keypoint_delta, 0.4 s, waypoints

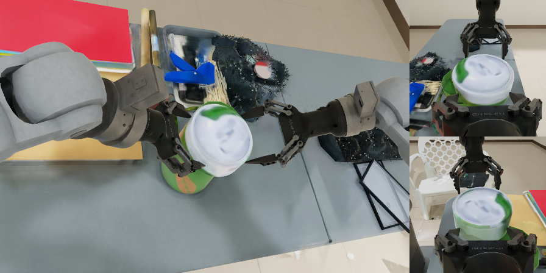R 299 513 305, -81 57 -14, -17 -1 98, 91. L 205 510 282, 79 57 24, 29 0 -96, 97. Camera 811, 35 81 47, 92 -40 0

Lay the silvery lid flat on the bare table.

R460521388482501531514502525 L458522432486500475525501462
